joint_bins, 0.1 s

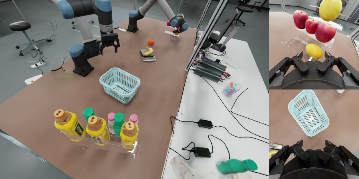R joints -204 -116 116 -90 -90 17, 330 -535 309, -1 0 -100, -66 -75 1, 85. L joints -194 -47 80 -82 -48 -155, 631 675 78, -31 77 -57, 86 48 18, 85. Camera 755 -1085 759, -23 59 -78, 90 43 7

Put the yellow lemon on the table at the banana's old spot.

128 128 128 128 128 128 255 129 128 130 125 129 129 254
